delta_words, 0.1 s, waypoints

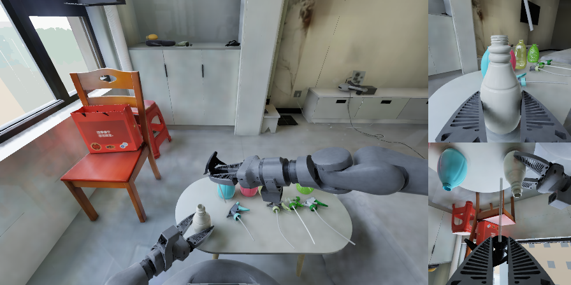R 3 431 412, -76 48 44, -50 -1 -86, 30. L -49 682 383, 62 26 74, 76 0 -65, 82. Base. Camera 734, 0 59 81, 100 1 0

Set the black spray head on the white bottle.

R left 27 up 23 near 23 tipaway 11 ccw 4 tipleft 18 close 30 L right 0 tipnear 1 close 40 B500500500
